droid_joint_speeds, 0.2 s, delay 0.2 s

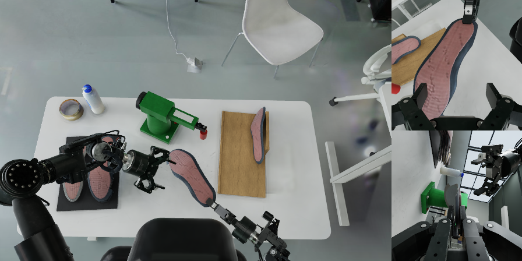R joints -25 -31 57 106 -84 11 28, 241 -96 170, 62 78 -8, -9 18 98, 11. L joints -97 33 32 -86 -60 -22 35, 322 45 201, -8 -73 -68, -87 38 -31, 87. Camera 67 -31 1179, 40 -1 -92, 2 -100 2

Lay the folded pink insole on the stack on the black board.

[0.22, -0.11, -0.01, -0.05, -0.04, 0.20, 0.01, 1.00, 0.00, -0.21, -0.05, 0.11, 0.09, -0.09, 0.03, 0.00]
